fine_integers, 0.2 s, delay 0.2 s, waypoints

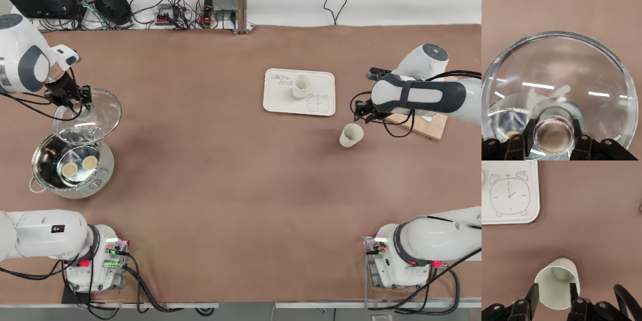R 427 -430 144, -1 15 -99, -8 -99 -15, 36. L 437 563 220, -5 3 -100, 18 -98 -4, 42. Camera -83 8 1068, 36 1 -93, 0 -100 -1
42745,-43014,14448,-29906,1228,303,3619,43733,56345,21987,-30898,-2848,719,4191

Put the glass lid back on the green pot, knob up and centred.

39945,-45614,14248,-29779,1322,-91,3599,37733,59346,22987,-31219,-3333,30,2030
